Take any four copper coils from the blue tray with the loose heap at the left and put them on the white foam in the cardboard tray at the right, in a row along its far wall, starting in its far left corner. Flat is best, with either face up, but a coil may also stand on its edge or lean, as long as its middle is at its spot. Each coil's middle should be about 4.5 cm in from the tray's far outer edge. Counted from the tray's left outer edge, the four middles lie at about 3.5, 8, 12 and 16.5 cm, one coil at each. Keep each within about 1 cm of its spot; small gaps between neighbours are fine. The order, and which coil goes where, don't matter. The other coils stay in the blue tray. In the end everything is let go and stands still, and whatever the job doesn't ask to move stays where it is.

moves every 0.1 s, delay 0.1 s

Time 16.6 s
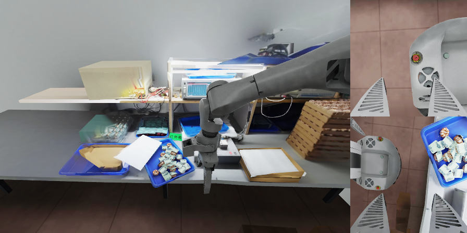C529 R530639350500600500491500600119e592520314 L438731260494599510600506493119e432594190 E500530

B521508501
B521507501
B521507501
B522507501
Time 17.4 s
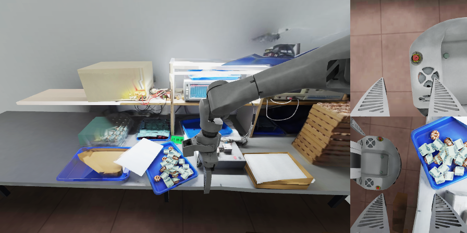C529 R531636352500600500491500600119e593518316 L440728261494599510600506493119e434592191 E500530

B521508501
B521507501
B521507501
B521507501
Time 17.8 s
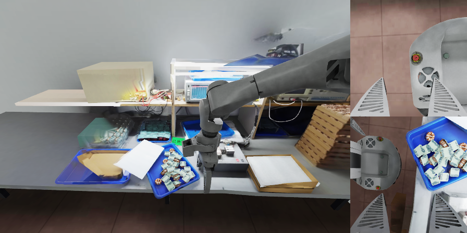C530 R528638352500600500492500600119e590519315 L436730262495599510599506492119e429593193 E500530

B521507501
B522508501
B522508501
B522508501
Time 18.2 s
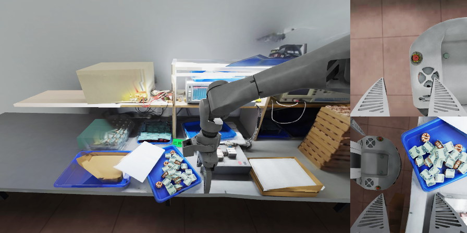C530 R529636355500600500492500600119e591518317 L436729265495599510599506492119e429592195 E500530

B522508501
B521507501
B521507501
B521507501
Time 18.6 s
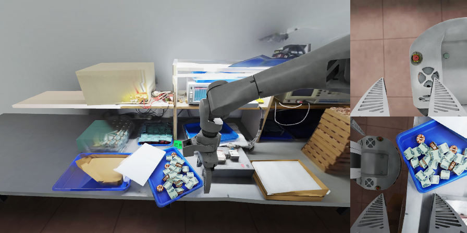C530 R529636352500600500493500600119e591518315 L436729263495599510599506491119e428592193 E500530

B521508501
B521508501
B521508501
B521508501
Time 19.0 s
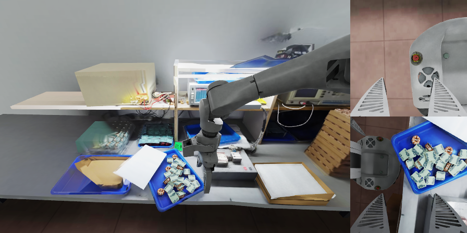C530 R532639353500600500492500600119e593521316 L439731263495599510599506492119e432595194 E500530

B521507501
B522507501
B522507501
B522507501
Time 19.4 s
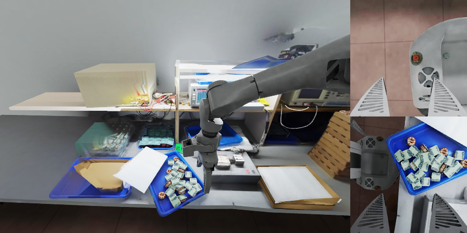C530 R529633355500600500490500599119e592514319 L439725263494599510600506494119e434588193 E500530

B522508501
B521508501
B521508501
B521508501
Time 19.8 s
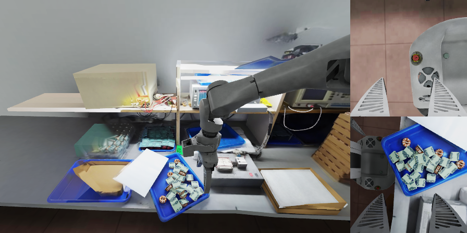C530 R531638351500600500491500600119e593519315 L439730261494599510600506493119e432593191 E500530

B521507501
B521507501
B521507501
B521507501
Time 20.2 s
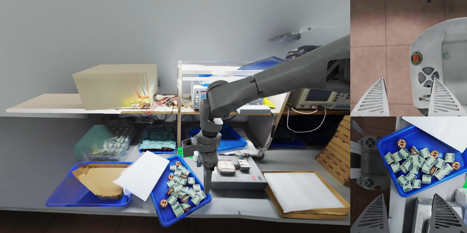C529 R527635350500600500491500600119e589517314 L435728259494599510600506493119e429591190 E500530

B517506501
B512505501
B507504501
B504503500
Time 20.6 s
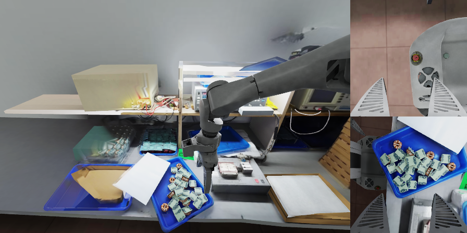C530 R530637353500600500492500600119e592518316 L438729263495599510599506492119e431592193 E500530

hold
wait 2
R499500502e499500501
R497502507e494502503
R494505513500501500500e488505505
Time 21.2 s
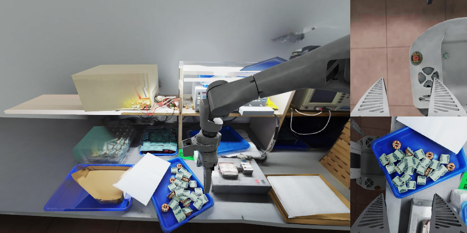C530 R530636354500600501493499600119e591519316 L438729262495599510599506492119e432592193 E500530

R490509520500501499500e482508508
R487511525499502499500e476511510
R483512528e472514510
R480513530500501500500e469516509
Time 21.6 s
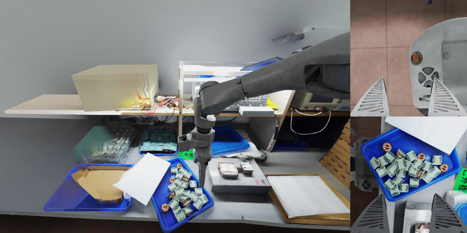C530 R526639364501600500496500600119e583522319 L438729262495599510599506492119e432592193 E500530

R477513530e466518508
R474512530501501500500e463520507
R471512528e462521505
R470510524e462521502
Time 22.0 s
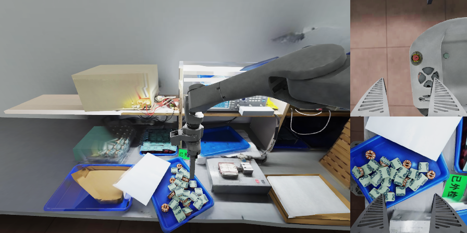C530 R517643376501600501499499600119e569529322 L438729262495599510599506492119e432592193 E500530

R469508520501499501500e463521500
R470507517e467520497
R472505513501500502500e469519496
R474504509e473516495
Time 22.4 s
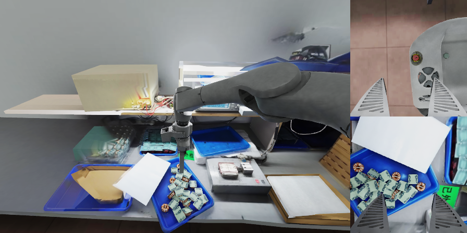C530 R506645384499600503499497600119e556536321 L438729262495599510599506492119e432592193 E500530

R478503506e477514495
R483502504501498501500e483511495
R488501501e492506498
R496502499e497503499
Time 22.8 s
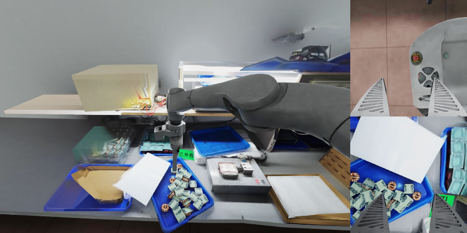C530 R499645386498600503498497600119e549540320 L438729262495599510599506492119e432592193 E500530

hold
R501502499
hold
hold
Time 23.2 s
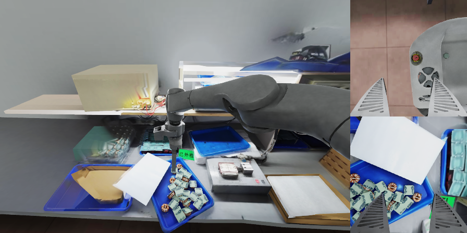C530 R499645386498600503498497600119e549540320 L438729262495599510599506492119e432592193 E500530

hold
hold
R499506502501500501460
R497512503502500502460
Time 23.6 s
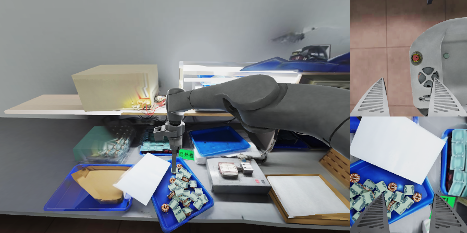C530 R499646387498600504498496600100e549541320 L438729262495599510599506492119e432592193 E500530

R496515502502500502460
R496510499500500502469
R496510498499500502477
R497512499500500501496
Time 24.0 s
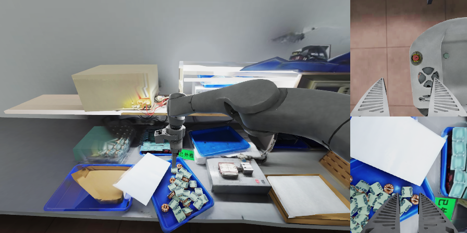C530 R499651388496600506498494600042e550544320 L438729262495599510599506492119e432592193 E500530

R497515498
R498515498
R499516499
R499516499
